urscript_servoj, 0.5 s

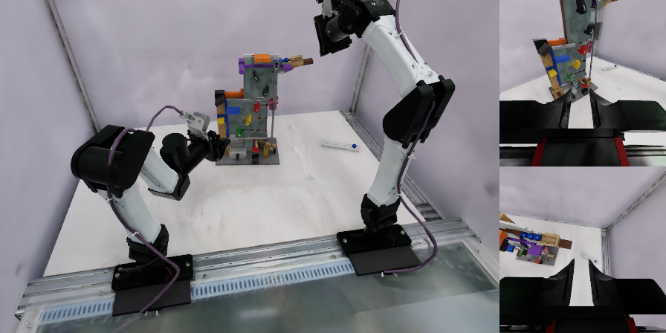R joints 16 91 120 -57 19 -5, 400 -250 423, 89 -8 -44, 2 -98 22, 28. L joints -27 81 17 74 17 -3, 314 87 200, 71 -69 17, -70 -72 1, 36. Camera -472 137 727, 76 -14 -63, -17 -98 0
servoj([0.2828, 1.5851, 2.0985, -0.9966, 0.3254, -0.0798]) # right
rq_move(176) # right
servoj([-0.4748, 1.4086, 0.2958, 1.2941, 0.2955, -0.0600]) # left
rq_move(154) # left

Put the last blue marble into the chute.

servoj([0.1372, 1.5647, 1.9381, -0.9294, 0.2326, -0.0939]) # right
rq_move(175) # right
rq_move(152) # left
